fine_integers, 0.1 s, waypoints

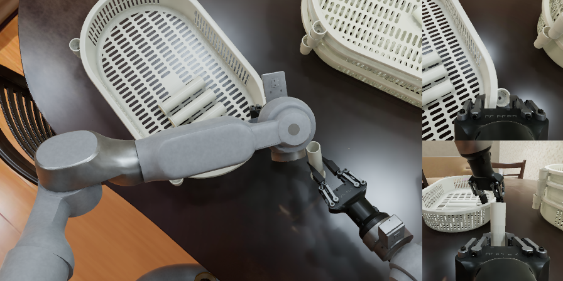R 401 -226 86, 74 57 -36, 62 -79 2, 26. L 523 -123 66, 40 1 -92, 20 -98 8, 43. Camera 171 -17 1194, 23 1 -97, 6 -100 0
40097,-22551,8592,-22005,-7718,-15213,2631,52278,-12310,6591,30235,3352,6309,4271

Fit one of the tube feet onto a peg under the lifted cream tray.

40333,-22741,8639,-22035,-7719,-15254,0,50748,-12844,6696,30541,2317,6149,0
